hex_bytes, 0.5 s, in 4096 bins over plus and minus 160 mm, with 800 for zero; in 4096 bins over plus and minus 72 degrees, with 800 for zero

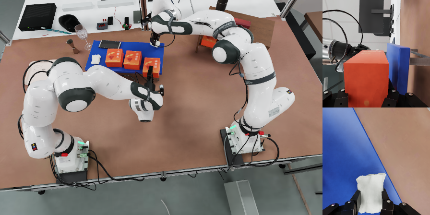R -61 956 965, -14 99 7, 51 1 86, 37. L -83 960 729, 8 -2 100, 2 100 2, 50. Camera 1136, -2 90 43, 100 2 0

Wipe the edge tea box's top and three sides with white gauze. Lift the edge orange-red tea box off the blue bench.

5DF2A052F8CB7DEB59FFF7AF7565B181E8E58C5E1A
